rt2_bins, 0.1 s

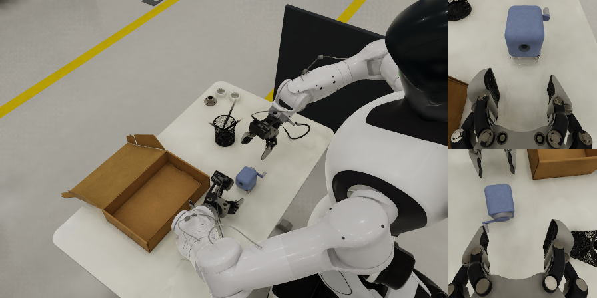R 410 -82 122, 20 71 -67, 97 -22 6, 88. L 398 72 43, -4 -91 -41, -100 5 0, 76. Camera 47 666 1126, 35 -54 -77, -84 -54 0

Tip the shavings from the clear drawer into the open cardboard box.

0 127 129 126 128 129 130 77 128 128 128 128 128 128 101
